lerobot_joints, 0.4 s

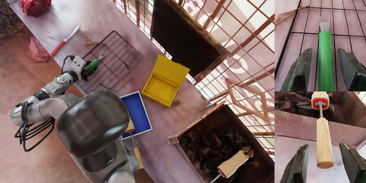R joints 87 -51 -24 -31 50 -44 3, 116 -323 164, 94 -11 -32, -5 -98 21, 41. L joints 46 35 20 -20 -46 -3 -8, 146 321 13, 86 14 -49, 16 -99 1, 36. Camera 89 -77 867, 16 20 -97, 78 -63 0
{"right_j1.pos": 86.5, "right_j2.pos": -51.5, "right_j3.pos": -24.3, "right_j4.pos": -31.4, "right_j5.pos": 49.8, "right_j6.pos": -44.4, "right_j7.pos": 2.6, "right_grip.pos": 51, "left_j1.pos": 45.9, "left_j2.pos": 34.8, "left_j3.pos": 20.0, "left_j4.pos": -20.2, "left_j5.pos": -45.5, "left_j6.pos": -2.9, "left_j7.pos": -7.7, "left_grip.pos": 44}

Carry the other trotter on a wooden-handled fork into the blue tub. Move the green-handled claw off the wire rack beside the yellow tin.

{"right_j1.pos": 86.9, "right_j2.pos": -51.7, "right_j3.pos": -24.7, "right_j4.pos": -31.9, "right_j5.pos": 49.8, "right_j6.pos": -44.0, "right_j7.pos": 2.3, "right_grip.pos": 0, "left_j1.pos": 45.9, "left_j2.pos": 34.8, "left_j3.pos": 20.0, "left_j4.pos": -20.2, "left_j5.pos": -45.5, "left_j6.pos": -2.9, "left_j7.pos": -7.7, "left_grip.pos": 0}
